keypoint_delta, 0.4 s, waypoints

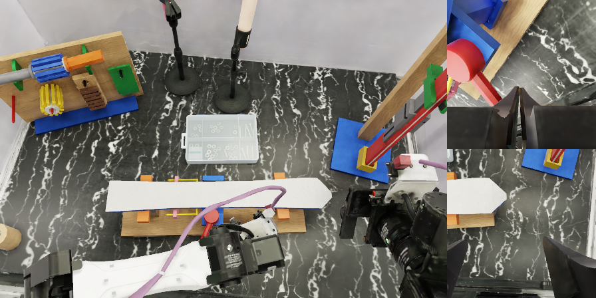R 273 606 156, 1 65 76, 100 0 -1, 85. L -16 781 119, -1 91 42, 53 36 -77, 0. Camera 893, 1 91 41, 100 -1 0

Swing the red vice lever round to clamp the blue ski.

R500500500495500500504500500 L477494509494498505495497504
